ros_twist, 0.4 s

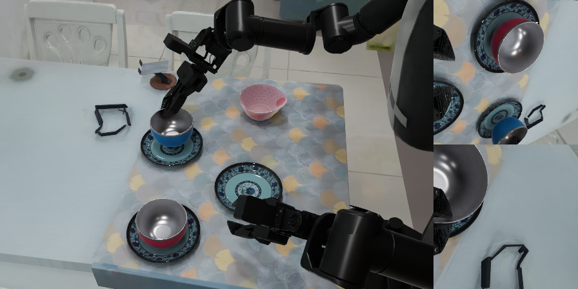R 657 -139 80, 55 39 -74, 49 -87 -9, 6. L 407 226 130, 64 -49 -59, -15 -83 53, 31. Camera 343 879 995, 11 -70 -70, -99 -15 0

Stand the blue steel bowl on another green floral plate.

right_twist: {linear: {x: 0.003, y: 0.017, z: -0.030}, angular: {x: 0.00, y: 0.00, z: 0.00}}
right_gripper: {position: 0.000}
left_twist: {linear: {x: 0.000, y: 0.000, z: 0.000}, angular: {x: 0.00, y: 0.00, z: 0.00}}
left_gripper: {position: 0.032}
